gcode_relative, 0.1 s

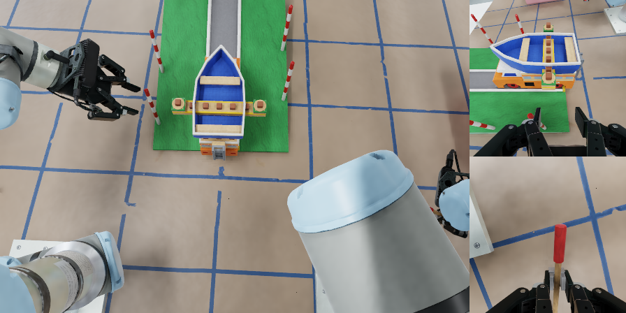R 222 -548 61, 0 0 -100, 96 -29 0, 23. L 406 191 222, 12 -66 -74, -99 -3 -13, 53. Camera -4 -44 900, 39 1 -92, 5 -100 1

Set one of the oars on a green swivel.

T1 G91 G1 X-0.1 Y-0.1 Z4.8 A0.0 B0.0 C0.0 S0.0
T2 G91 G1 X-2.1 Y5.6 Z-0.7 A0.6 B0.0 C0.1 S53.2
